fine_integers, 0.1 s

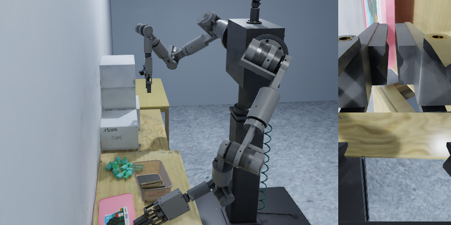R 399 -474 290, 1 -1 -100, 3 -100 1, 74. L 493 456 32, 89 4 -46, -46 -3 -89, 6. Camera 512 1774 972, -10 -93 -34, -99 10 0
39870,-47414,29035,31323,431,133,7420,49340,45595,3219,-15875,15088,-9196,598

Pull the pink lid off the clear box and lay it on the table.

39867,-47416,29032,31318,432,121,7420,49231,45615,3149,-15988,15159,-9157,1850
